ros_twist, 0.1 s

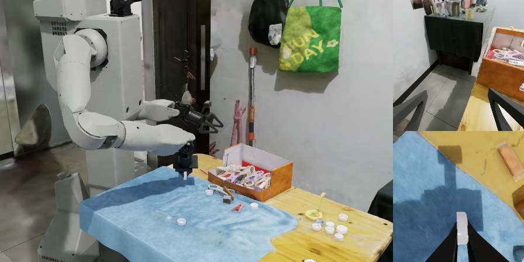R 403 -66 45, -18 44 -88, 92 38 0, 11. L 450 248 155, 95 2 -32, 1 -100 -1, 90. Camera 1060 -1711 889, -32 88 -34, 94 35 0

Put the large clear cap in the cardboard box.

right_twist: {linear: {x: 0.041, y: 0.033, z: 0.126}, angular: {x: 0.00, y: 0.00, z: -0.16}}
right_gripper: {position: 0.000}
left_twist: {linear: {x: 0.000, y: 0.000, z: 0.000}, angular: {x: 0.00, y: 0.00, z: 0.00}}
left_gripper: {position: 0.089}
